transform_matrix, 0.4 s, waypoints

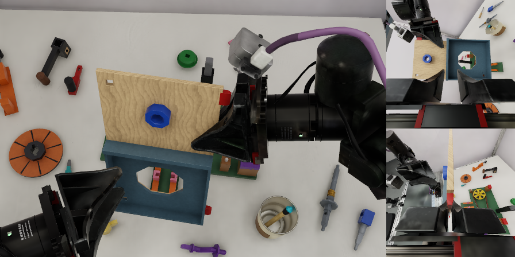R 209 -9 386, 10 96 -25, 95 -17 -28, 6. L 148 100 364, 41 -90 -15, -35 0 -94, 36. Camera -12 22 863, 44 -4 -90, -1 -100 4
right matrix: 0.313 0.945 0.096 0.209 0.212 -0.168 0.963 -0.009 0.926 -0.281 -0.253 0.386; gripper: 0.006
left matrix: -0.845 -0.348 0.405 0.148 -0.432 -0.002 -0.902 0.100 0.315 -0.938 -0.148 0.364; gripper: 0.036

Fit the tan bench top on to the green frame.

right matrix: 0.345 0.939 -0.010 0.195 0.229 -0.074 0.971 -0.002 0.910 -0.337 -0.241 0.376; gripper: 0.000
left matrix: -0.845 -0.348 0.405 0.148 -0.432 -0.002 -0.902 0.101 0.315 -0.937 -0.149 0.364; gripper: 0.035
